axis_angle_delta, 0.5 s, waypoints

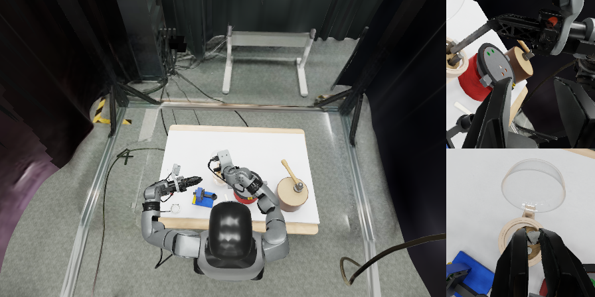R 378 39 211, 66 28 -69, 38 -93 -1, 11. L 289 135 244, 34 -94 -8, -52 -26 81, 36. Camera -124 22 1224, 50 1 -87, 2 -100 0

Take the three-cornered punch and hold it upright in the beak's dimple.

right position: -4.8 -3.3 2.7; rotation: 0.40 -0.91 0.13 42.6; gripper: 0.0
left position: 1.0 -4.8 1.5; rotation: -0.64 0.76 -0.09 21.6; gripper: 3.6
